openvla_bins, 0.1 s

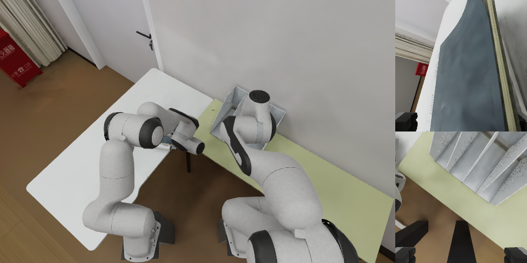R 208 19 967, 0 49 87, 100 -2 1, 78. L -164 24 1332, -64 -23 73, 59 46 66, 78. Camera 1244, -2 -48 -88

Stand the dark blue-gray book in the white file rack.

128 128 128 128 128 128 255 127 126 124 128 128 128 255
